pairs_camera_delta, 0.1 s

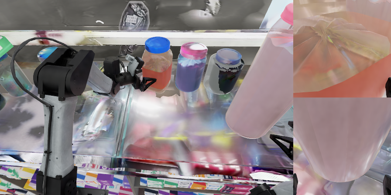R 455 111 529, -43 -28 86, 87 -38 31, 98. L 7 -110 756, 87 -24 44, 48 65 -60, 98. Camera 568, -4 -69 -72

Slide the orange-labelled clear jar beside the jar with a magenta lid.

R: position x=+0 y=+0 z=+0 rotation rx=+0.0 ry=+0.1 rz=+0.0 grip=-1 | L: position x=+4 y=+11 z=+13 rotation rx=-2.5 ry=-0.2 rz=-0.3
